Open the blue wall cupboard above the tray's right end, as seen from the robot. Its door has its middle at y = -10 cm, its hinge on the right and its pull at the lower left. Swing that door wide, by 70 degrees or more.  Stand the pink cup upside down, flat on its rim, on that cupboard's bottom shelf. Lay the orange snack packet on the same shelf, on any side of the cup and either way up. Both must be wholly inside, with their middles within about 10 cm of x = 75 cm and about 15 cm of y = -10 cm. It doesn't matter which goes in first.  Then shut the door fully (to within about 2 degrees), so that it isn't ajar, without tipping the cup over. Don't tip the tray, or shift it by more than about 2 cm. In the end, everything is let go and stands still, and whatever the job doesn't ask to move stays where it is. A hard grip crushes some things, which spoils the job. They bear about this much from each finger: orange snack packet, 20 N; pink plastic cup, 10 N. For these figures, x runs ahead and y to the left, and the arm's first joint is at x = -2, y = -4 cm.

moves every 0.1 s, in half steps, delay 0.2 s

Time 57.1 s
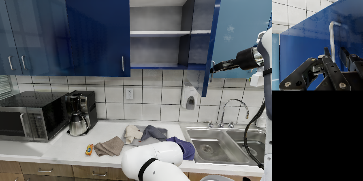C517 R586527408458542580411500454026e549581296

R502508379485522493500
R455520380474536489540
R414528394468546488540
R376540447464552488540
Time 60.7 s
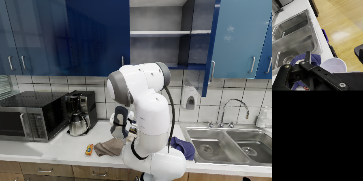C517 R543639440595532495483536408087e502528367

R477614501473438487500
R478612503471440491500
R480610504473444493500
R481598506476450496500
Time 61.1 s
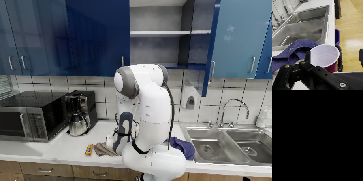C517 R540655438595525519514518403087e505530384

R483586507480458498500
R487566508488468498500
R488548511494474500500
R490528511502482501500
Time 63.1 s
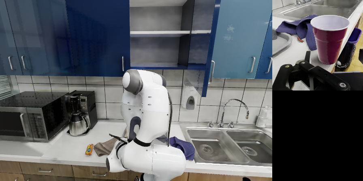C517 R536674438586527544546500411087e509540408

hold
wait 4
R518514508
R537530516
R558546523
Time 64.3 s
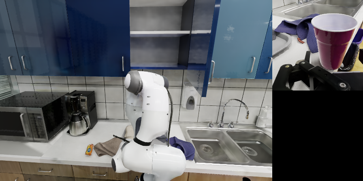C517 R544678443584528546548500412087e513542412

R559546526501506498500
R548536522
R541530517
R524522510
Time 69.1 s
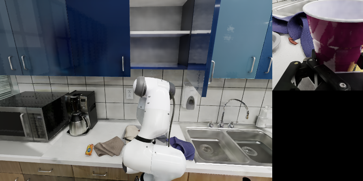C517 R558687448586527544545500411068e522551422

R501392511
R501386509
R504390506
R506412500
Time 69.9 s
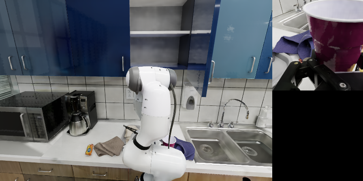C517 R557667452585527545546503411068e515533397

R504498495494502500500
R504502495494502500500
R503502497494502500500
hold
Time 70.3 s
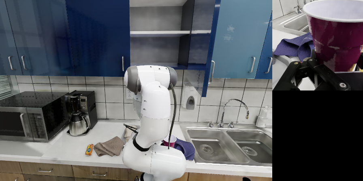C517 R557665452585527545546503411068e514532392

hold
hold
hold
hold
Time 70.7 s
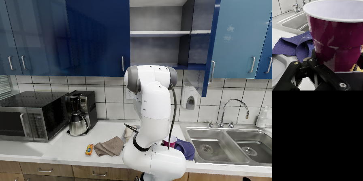C517 R558665451585528544546500411068e514531392

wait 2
R496490518511502506500
R491480535521502513500
R485464558539504523500
R482452576551506529500
R480442586558506534500
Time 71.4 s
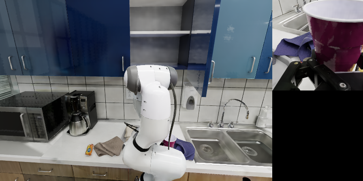C517 R557664454585529544545505411068e514531390

R480438588562506535500
R479434584564504537500
R478432579565504540500
R479428571565502540500
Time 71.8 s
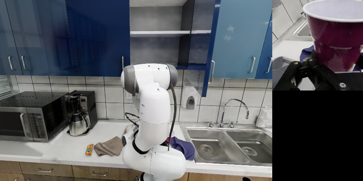C517 R554656464583529548540531413068e512529383

R479422565565502540500
R478414556562500541500
R475410551562500541500
R474402542562498541500
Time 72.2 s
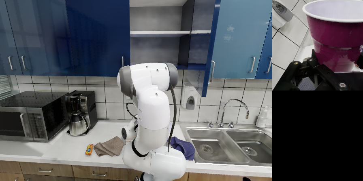C517 R550644475578529556527565429068e509528372

R471396537564498542500
R467390529562496543500
R465386522562496543500
R463378515562494543500
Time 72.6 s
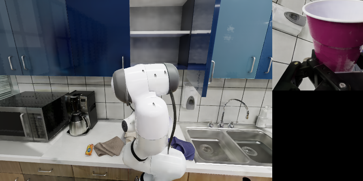C517 R547632480574527562512584448068e506527361

R463374509561494545500
R463372503561492545500
R465370499559492546500
R465366497559490546500
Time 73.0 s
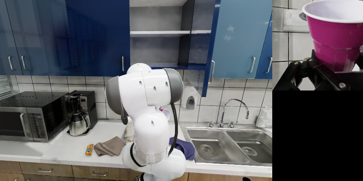C517 R542615484567523570493596474068e504530345

R465366497556490548500
R465360497556488548500e520542414
R466358502553486549500e524538428
R467354504553486549500
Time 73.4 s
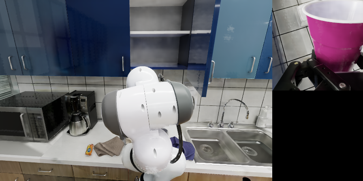C517 R536592483559516579469595504068e505537327

R468352507552484548500
R468352508551484550500
R469352511548482552500
R470350515547480551500
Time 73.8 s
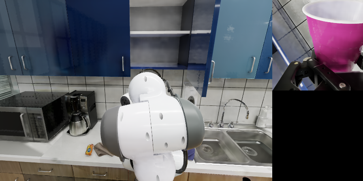C517 R531569482551507586447581525068e507543317

R471350518546478553500
R472350520544478552500
R473350525542476552500
R474350529542474552500e581476535
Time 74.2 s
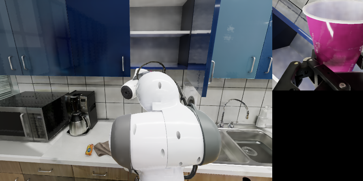C517 R526545481542496591426557536068e513546312

R474350534540472553500e584472544
R477356551538470552500
R479362571536470552500
R488400620529472541500
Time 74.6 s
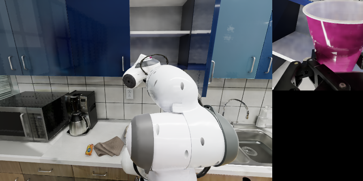C517 R521521480533484593411528536068e522546313

R497432663521476532500
R508478696510482520500
R512508714503488511500
R514524717500490506500
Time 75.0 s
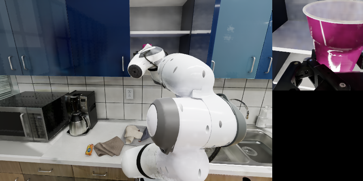C517 R520504489524475594403504525068e532541323

R512530714499492502500e487442696
R511530699500492500500e475456685
R506528687501492498500
R502530656501494496500
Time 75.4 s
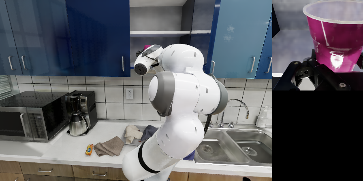C517 R524506514521475595402498521068e534532345

R498530630499496496500
R493530599
R491530579
R492522558
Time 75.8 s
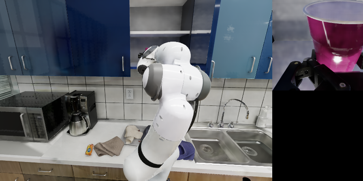C517 R526510532519476595402498519068e531528362

R492518544
R491512535
R490510530
R491512529
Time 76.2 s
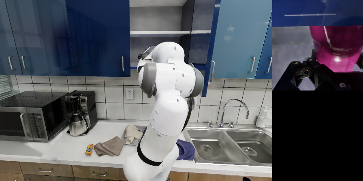C517 R527512537519476595402498519068e528528367

R491514529
R491514527
R491508520
R494502511
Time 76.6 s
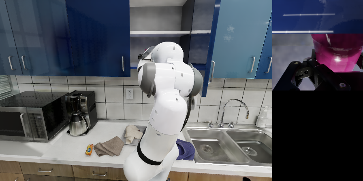C517 R526512539518476595402499518068e527528369

hold
R503498497
R506498494
R504498493
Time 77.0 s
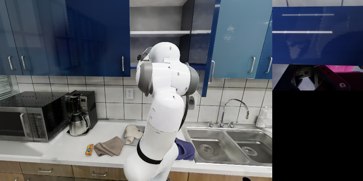C517 R525513541517475595402500518068e526528371

R502500494
R500500494
R500500494
R500500494500500500519
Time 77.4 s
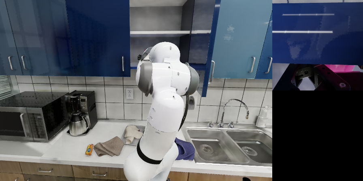C517 R525513541518475595402500518068e526528371

R499500496500500500519
R499502496500500500517
R497506497500500500508
R492506466
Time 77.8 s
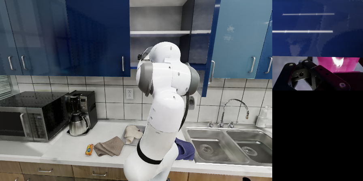C517 R526512541518475595402500518084e526528371

R488506435
R485504392
R489502358498504499500
R494506330494506500500
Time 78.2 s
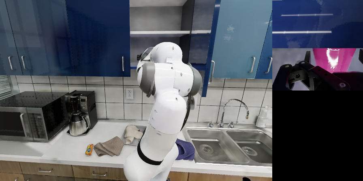C517 R523513538516475596401499516087e528528367

R495512313489508501500e564548323
R490528305485508499500e545560315
R482544305481508500500
R461582330475504498471
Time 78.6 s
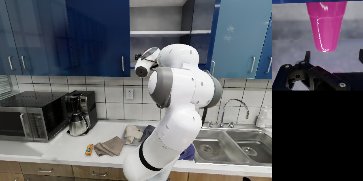C517 R520512520516478596401499516087e535530351

R443612357471502499471
R429642401467500498474
R419660438465500497483
R415666464463498496493
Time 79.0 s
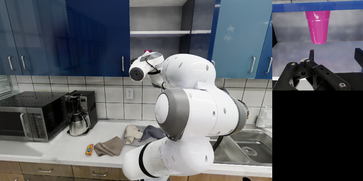C517 R512521493515489598401499515070e537539327

R414666480463498496500e487500494
R416660487465498497500e492490510
R416656492466498500500
R411656496466496500500
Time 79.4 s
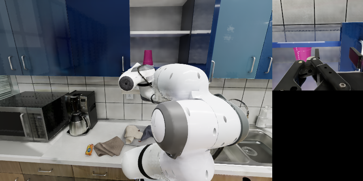C517 R496545486510506599401502510058e534542321

R408656499465494499500
R405658501465494499500
R403658500465496499500
R401658499465496499500
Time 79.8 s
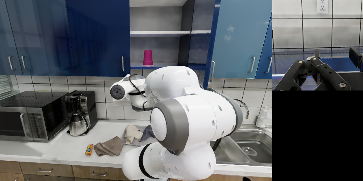C517 R481568483504521598400503504058e533540324

R399660501465498499500
R399660501464498501500
R397662500464498501500
R394660501463500498500
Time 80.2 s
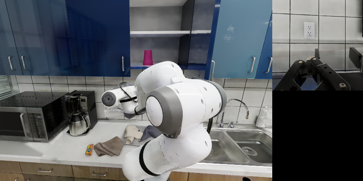C517 R466591481499537593400505497058e530534334

R391658505465500499500
R387656505465500499500
R384660507465500499500
R384662507465502499500
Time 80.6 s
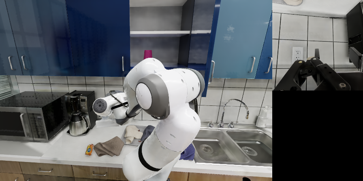C517 R451614477495552585401506491058e522529349

R383664504465502499500
R384664502466502500500
R386664501466502500500
R391658500468502500500
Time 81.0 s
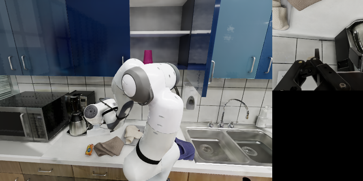C517 R436636474493565575401505486058e511527367

R395654499470502501500
R405636503474504502500
R412622505478504503500
R430596509484504505500
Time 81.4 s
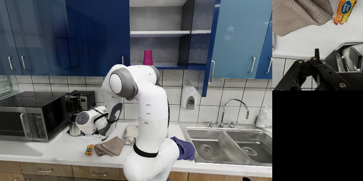C517 R422656471492575565402504483058e498531384

R446574512488504505500
R465548512491506503500
R477526513494506504500
R486514512497506503500
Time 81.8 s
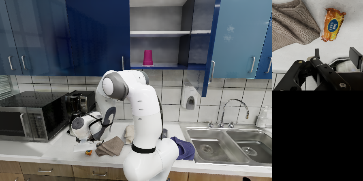C517 R413670470491580560402503482058e489537395

R490508511497506503500
R493508508497506503500
R493510508497506503500
R496510507497504503500
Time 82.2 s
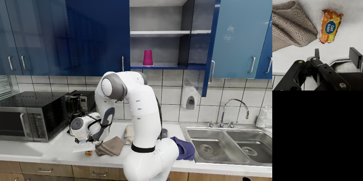C517 R411671471491580559402502482058e488539397

R496510505
R499506504
hold
hold
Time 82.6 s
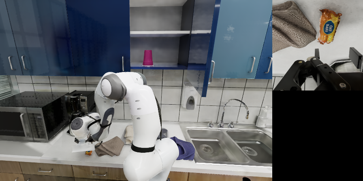C517 R410672471491581559401501483058e487539398

R504498501
R504498499
hold
hold
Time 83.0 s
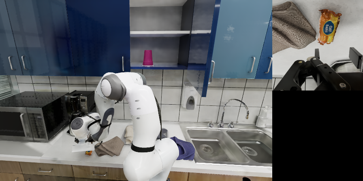C517 R410672472491581558401500484058e487540398

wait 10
R500496500
R500496500
hold
hold
hold
hold
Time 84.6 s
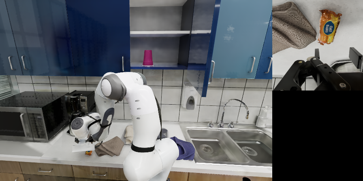C517 R410672471491581558401500484058e487540398

hold
R497528510501504498500
R494556519500508500500
R491586529500510500500
R484608537500512500500
R481612538502510501500
R478608535501508503500
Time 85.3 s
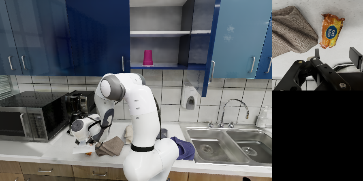C517 R411676471492581558401501484058e486541400

R477590531503506503500
R479572527503506503500
R480546523503506503500
R483528520505506504500
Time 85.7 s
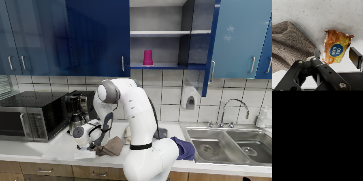C517 R411690474494582557401502487058e480549408

R484516518506504502500
R487512515506504502500
R489512515506504502500
R489514513506504502500
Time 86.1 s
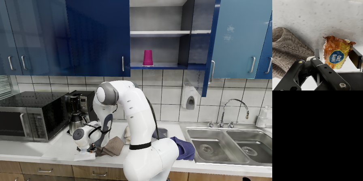C517 R410694475494582556401501487058e478552410

R492514512
R494512506
R496508505
hold
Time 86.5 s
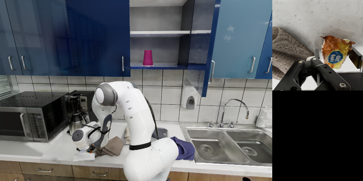C517 R409695476494581558401501488058e477553411

hold
R503496499
R501496498
R501496496
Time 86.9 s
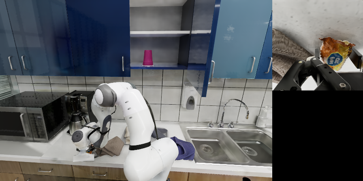C517 R409696477494581559401501489058e476554411

R501496496
R501496496
R501496496
R501496496
R501496496
R501496496
R501496496
R501496496
R503498497
R503498497
R503500497
R503500497
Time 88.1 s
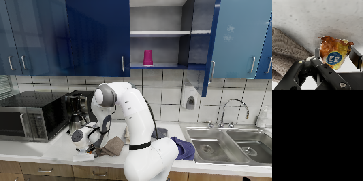C517 R409695477494581559401501489058e476554411

hold
hold
hold
hold
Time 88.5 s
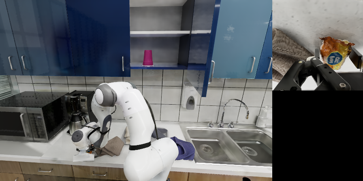C517 R409695476494581559401501489058e476554411

R500500500498500499487
R500500500498500499487
R500500500498500499489
hold
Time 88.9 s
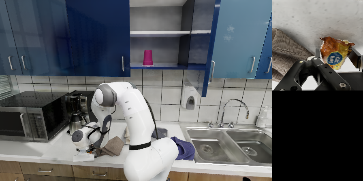C517 R409695476494581559401501489056e476554411

hold
hold
hold
hold
R499476502
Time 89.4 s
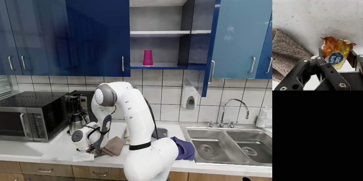C517 R409695476494581559401501489046e476554411

R499452502
R499420502
R503396499
R506394496
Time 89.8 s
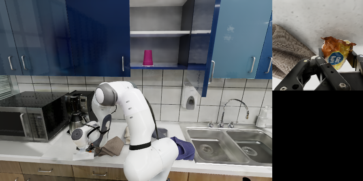C517 R408692477495581558401501489046e477552410

R510402495
R511426493
R511448493
R511472493
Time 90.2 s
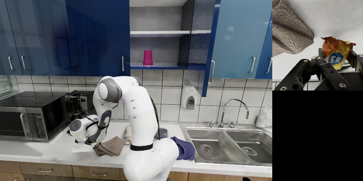C517 R407679477494581558401501489046e482545405

R508490494
R506498496
R503502497
hold
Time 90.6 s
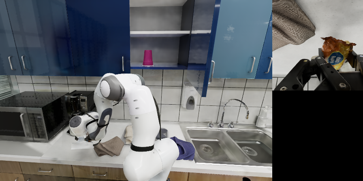C517 R409672477494581558401501489046e485542401

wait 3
R524476504502504501500
R547452503504506499500
R585416504506510500500
R613388503507512498500
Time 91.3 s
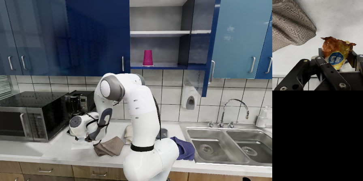C517 R409673476494581558401501489046e485542401

R632368501509514499500
R642360496509514499500
R645358493509514499500
R646360491509514499500
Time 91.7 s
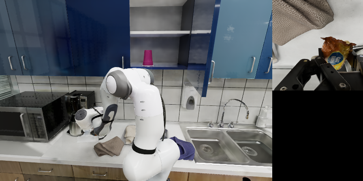C517 R424658479499580561400502496046e496534390

R644362490508512501500
R642364489508512501500
R642364491508512501500
R640364491509514499500
